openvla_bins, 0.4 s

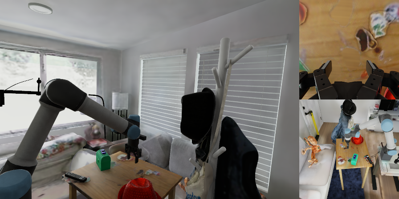R -116 405 1081, -6 99 10, 75 11 -65, 68. Camera 608, 5 -99 -10

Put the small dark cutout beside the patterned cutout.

149 144 123 129 103 126 203
